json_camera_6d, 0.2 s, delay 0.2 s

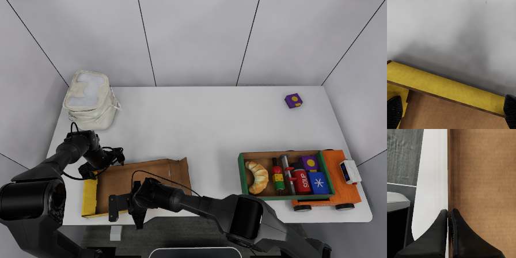R -202 268 783, -40 46 79, -15 -88 44, 3. L -311 145 849, 2 51 86, 87 -43 24, 99. Camera 856, 0 -49 -87
{"right": {"position": [-0.202, 0.268, 0.783], "rotation": [-0.906, -0.061, -0.419, -0.146, -0.884, 0.444], "gripper": 0.003}, "left": {"position": [-0.311, 0.145, 0.849], "rotation": [-0.493, -0.741, 0.456, 0.870, -0.432, 0.239], "gripper": 0.099}}

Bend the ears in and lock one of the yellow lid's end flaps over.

{"right": {"position": [-0.188, 0.285, 0.803], "rotation": [-0.930, -0.035, -0.365, -0.153, -0.868, 0.473], "gripper": 0.000}, "left": {"position": [-0.311, 0.148, 0.854], "rotation": [-0.487, -0.737, 0.469, 0.873, -0.424, 0.240], "gripper": 0.099}}
